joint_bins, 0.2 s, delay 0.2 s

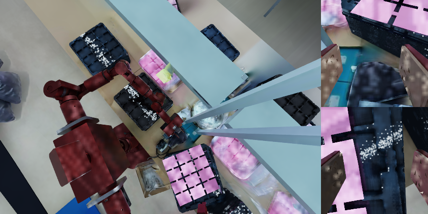R joints 122 -28 -78 -101 61 116 20, 358 -617 210, 38 -5 -92, -30 -95 -7, 50. L joints -10 93 33 -73 40 -10 -148, 459 -136 221, 22 -78 -59, -96 -27 -1, 44. Camera 350 -56 1152, 9 16 -98, 87 -49 0

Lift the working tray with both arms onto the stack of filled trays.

135 128 126 128 129 133 129 178 128 128 128 128 128 128 128 154
